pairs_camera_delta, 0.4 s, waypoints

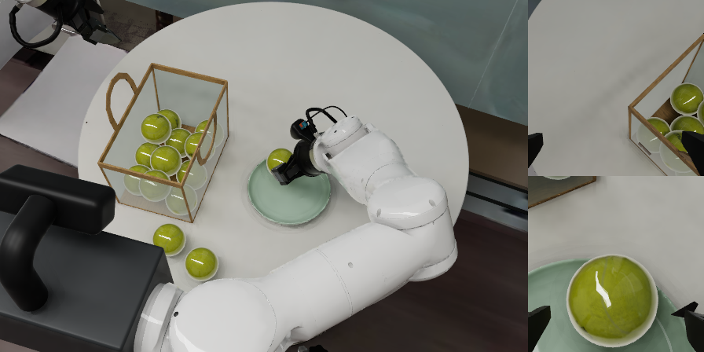R 55 -33 1324, -40 7 91, 73 -57 37, 88. L -313 -297 1206, 51 20 84, 48 74 -47, 87. Camera 1165, 1 -54 -84

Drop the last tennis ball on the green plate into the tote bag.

R: position x=-14 y=+3 z=+32 rotation rx=+0.3 ry=+0.0 rz=-0.1 grip=-40 | L: position x=+0 y=+0 z=+0 rotation rx=-0.2 ry=+0.3 rz=-0.5 grip=+1
